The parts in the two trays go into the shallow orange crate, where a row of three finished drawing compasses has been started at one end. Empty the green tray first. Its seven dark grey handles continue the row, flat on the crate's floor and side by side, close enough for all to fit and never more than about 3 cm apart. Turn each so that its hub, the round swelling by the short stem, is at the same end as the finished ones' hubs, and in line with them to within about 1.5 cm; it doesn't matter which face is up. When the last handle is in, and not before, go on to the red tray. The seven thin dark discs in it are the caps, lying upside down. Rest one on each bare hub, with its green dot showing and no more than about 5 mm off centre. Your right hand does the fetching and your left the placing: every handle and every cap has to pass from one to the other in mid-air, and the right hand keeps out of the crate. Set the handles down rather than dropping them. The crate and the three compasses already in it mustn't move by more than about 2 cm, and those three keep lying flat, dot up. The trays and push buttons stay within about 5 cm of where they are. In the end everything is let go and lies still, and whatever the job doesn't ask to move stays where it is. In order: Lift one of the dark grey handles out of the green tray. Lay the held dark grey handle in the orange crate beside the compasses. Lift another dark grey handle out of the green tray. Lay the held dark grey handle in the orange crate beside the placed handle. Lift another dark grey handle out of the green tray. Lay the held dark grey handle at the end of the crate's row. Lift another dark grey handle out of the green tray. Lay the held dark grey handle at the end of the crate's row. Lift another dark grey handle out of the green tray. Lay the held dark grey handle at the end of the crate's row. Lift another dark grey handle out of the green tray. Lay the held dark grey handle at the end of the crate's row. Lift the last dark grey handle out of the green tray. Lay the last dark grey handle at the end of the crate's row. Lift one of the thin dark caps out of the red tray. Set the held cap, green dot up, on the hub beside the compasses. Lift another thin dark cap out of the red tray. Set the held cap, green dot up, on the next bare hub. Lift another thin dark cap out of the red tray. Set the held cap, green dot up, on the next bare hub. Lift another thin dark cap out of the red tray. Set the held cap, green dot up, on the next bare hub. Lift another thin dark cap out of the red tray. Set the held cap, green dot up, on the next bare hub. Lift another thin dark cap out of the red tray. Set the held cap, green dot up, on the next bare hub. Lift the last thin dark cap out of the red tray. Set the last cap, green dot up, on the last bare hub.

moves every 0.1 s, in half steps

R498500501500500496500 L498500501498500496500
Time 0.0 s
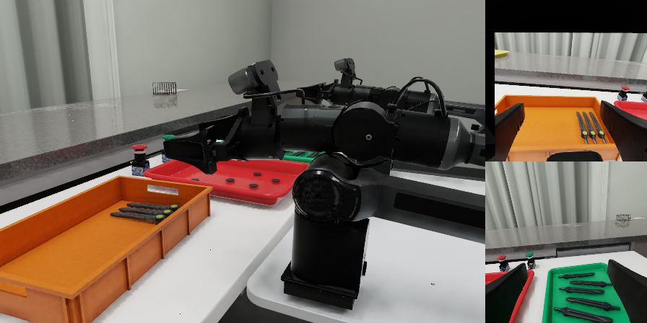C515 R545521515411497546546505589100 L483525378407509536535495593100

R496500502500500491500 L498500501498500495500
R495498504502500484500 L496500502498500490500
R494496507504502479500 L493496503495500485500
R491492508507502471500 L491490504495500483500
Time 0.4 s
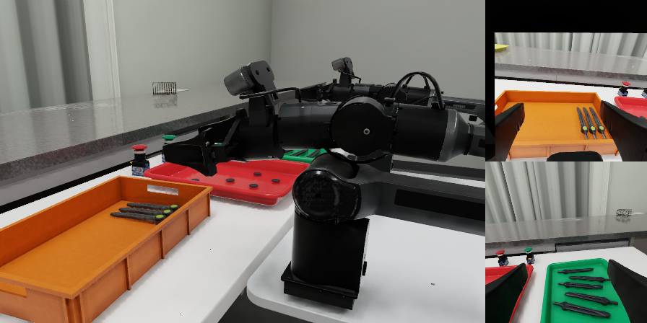C515 R544522515411504546546503589100 L483526378408515535535495593100

R489490509507500466500 L490486507496500482500
R486492513509500461500 L486488508496500480500
R482492514510498458500 L484490509494500476500
R484494514510498463500 L484490509495500478500
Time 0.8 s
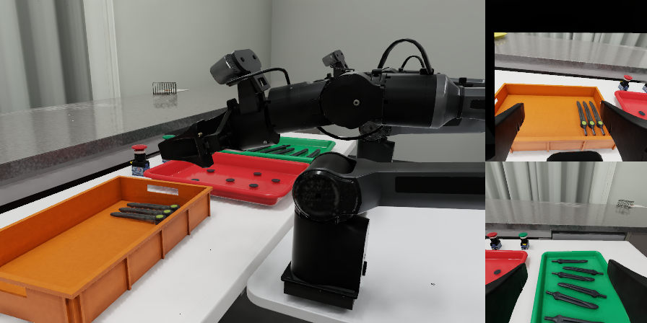C515 R543522517413520546545491589100 L481526379410527535534495594100

R485494511510498467500 L484492509496500480500
R487496510508496473500 L486494508496500486500
R486498508507496475500 L490494507497500488500
R482498508508494473500 L492492506499500492500
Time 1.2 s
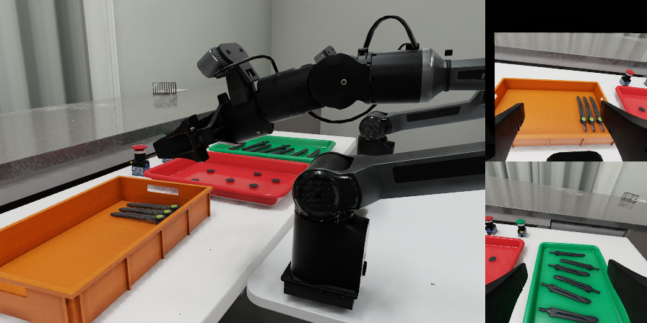C515 R541523517416532544541483590100 L480526380412535534534495594100

R480498509507492471500 L493492505499500494500
R472504506507486462500 L490492507500500491500
R467508504508482457500 L485494506499500487500
R461514500505476456500 L478494510496498480500
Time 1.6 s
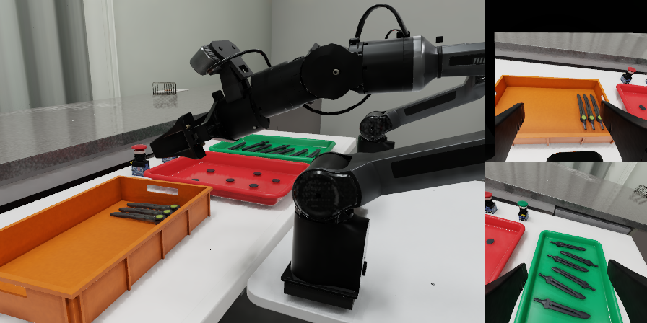C515 R537524518421548539529472592100 L478526380414540533533494594100

R456518495501472458500 L475496513496498476500
R456522495499470459460 L470500515494498472500
R456524495498470461460 L469504518494498472500
R462528499498468461460 L468508521493500470500
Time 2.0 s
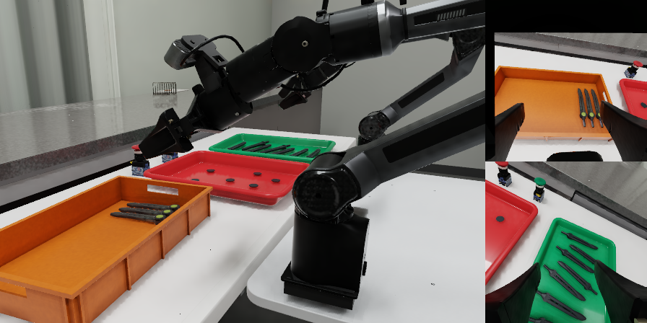C515 R530529517429565527506468594060 L474527382421554530531493595100

R466530502498468461462 L468512523493500470500
R473534508498468461475 L471516528492502471500
R477536512497468462490 L473518534493504470500
R487542519494468461500 L478522540493504470500
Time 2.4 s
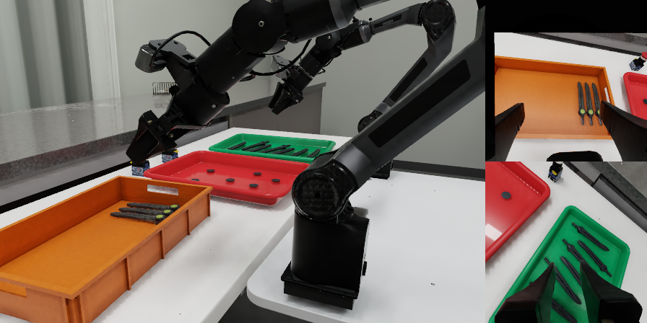C515 R525535519441580516483469593028 L469530386431567527530492595100

R493542523492466462500 L483526545492506471500
R503544527490464463500 L488530551491506469500
R508544529490462463500 L491530554490506472500
R518544531488462464500 L495534559486506473500
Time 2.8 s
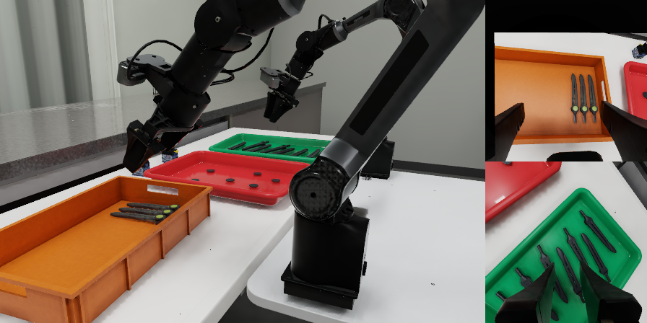C515 R523543527457590505461476589028 L465536395444579526532492594100

R524544535487462464500 L501536561484506474500
R532542532486462467500 L504534555483506477500
R535536524485466472500 L507528545485504480500
R534526513486470478500 L511522535486502484500
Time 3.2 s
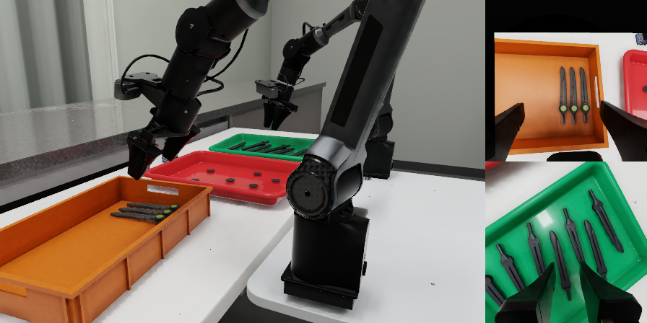C515 R525551536471596497443485581028 L465542404455587522534494594100

R531514502487478481500 L510512522489502490500
R529508496486482484500 L510508513490500491500
R529504492485484487500 L510504509490500493500
R528502490486486489500 L511502506490500493500
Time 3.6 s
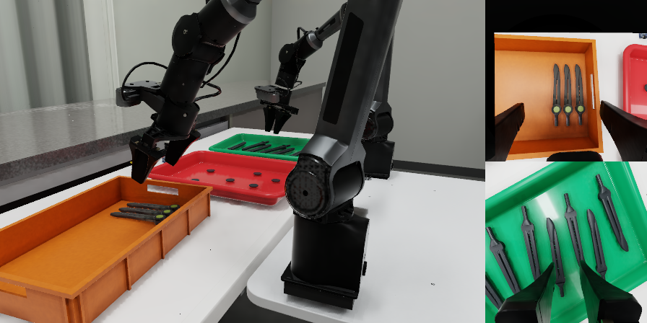C515 R527555540477597494436489576028 L465545408458589519534496594100

R528500485486486489500 L511500504490500493500
R526498484486488489500 L510500502491500495500
R528496483486488489500 L510500502491500495500
R528496485486488489500 L512498501491500495500
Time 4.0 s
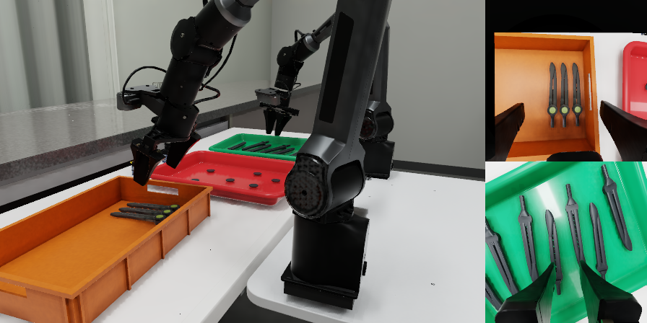C515 R528557542480598493432492573028 L465547411461590517534497594100

R527492482487490490500 L510496498491500495500
R524490476487492490500 L510492493492500497500
R523486472486494493500 L510490489493500499500
R522486471486494493500 L510488489493500499500
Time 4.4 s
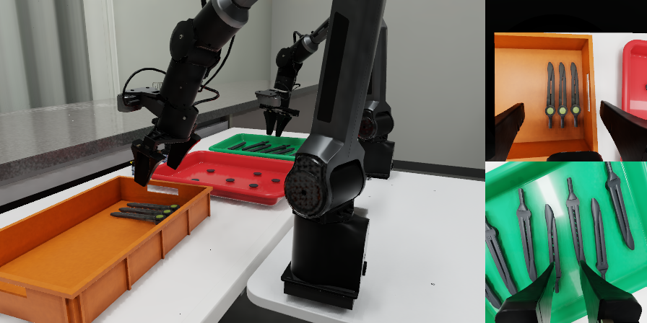C515 R528558543482598492431493572028 L465548412461591517535498594100

R522484471487496495500 L510488489493500499500
R522484471487496495500 L510488487495500498500
R518486472489496494500 L509490490
R514486477491496495500 L506490493
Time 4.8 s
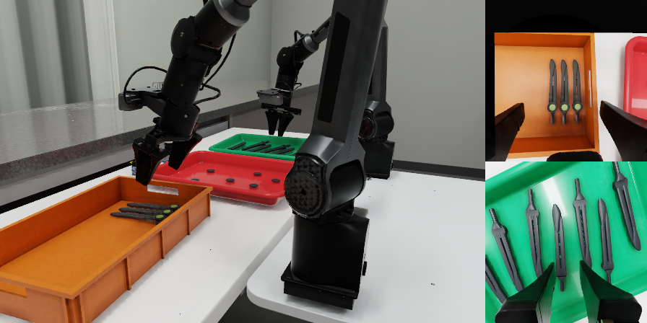C515 R530557542484598488430497571028 L466547410462592514534499594100

R510490483493498499500 L503492497
R506494489 L502496499
R501498493
R500502496
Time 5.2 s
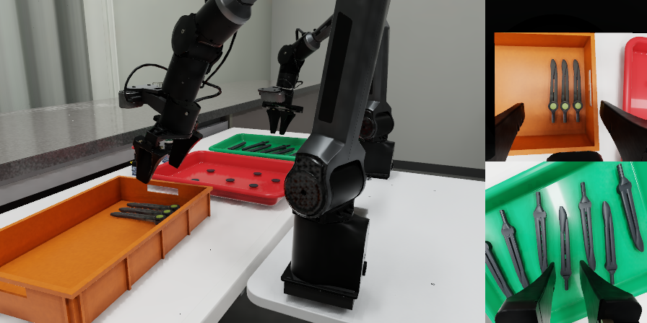C515 R531556540484598487429498570028 L466546410462592514534500594100

R500502496
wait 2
R502514499
R503524501
R503536503
R502546505
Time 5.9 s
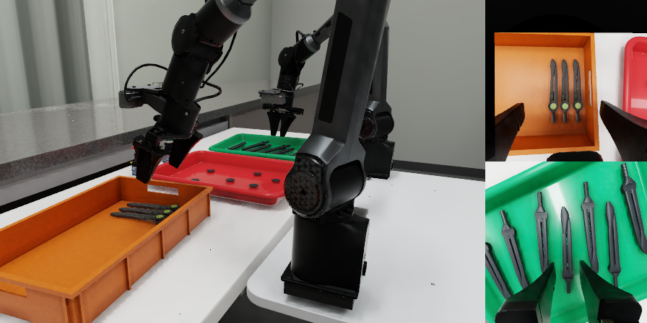C515 R531558540484598486429499570028 L466546410462592514534500594100

R502550505501500497500
R501546506
R501534506
R500530504
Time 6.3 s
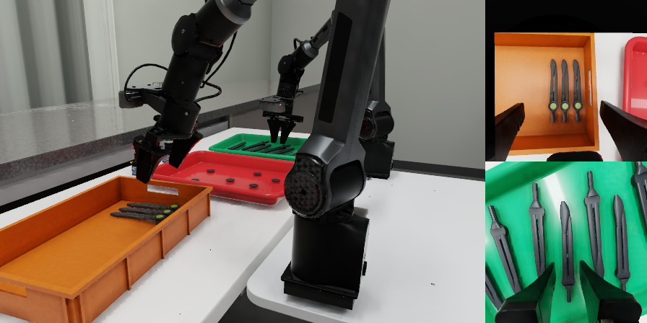C515 R532563540485598486429499570028 L466546410462592514534500594100

R502528504
R501528502
R501528502
R502528504
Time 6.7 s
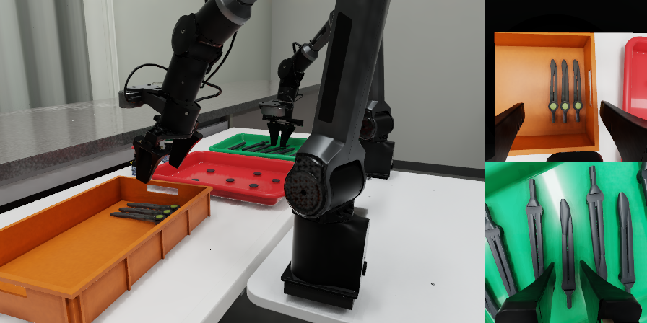C515 R531566540485598486429499570028 L466546410462592514534500594100

R502526504
R502522504
R501516502
R501514502
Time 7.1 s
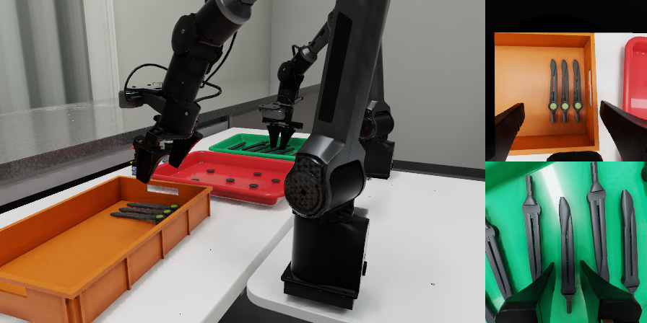C515 R531568540485598486429499570028 L466546410462592514534500594100

R501512502
R503512501
R503510501500500500479
R503510501500500500479
